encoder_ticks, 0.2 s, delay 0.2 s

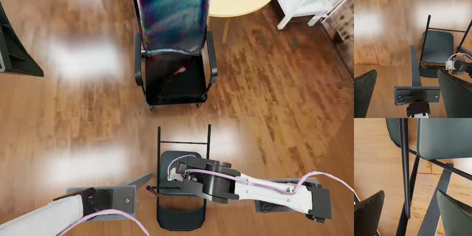R joints 76 176 69 26 -26 -6, -4 -30 599, -38 24 -89, 91 -5 -41, 75. L joints 12 86 111 -87 6 9, 280 359 1250, 47 0 -88, 3 -100 1, 87. Camera 114 73 1476, 29 -3 -96, -4 -100 2
2918,4048,2833,2342,1757,1984,75,2184,3030,3312,1060,2113,2150,87

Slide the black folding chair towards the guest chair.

2931,4075,2865,2355,1746,2000,74,2184,3030,3312,1060,2113,2150,87
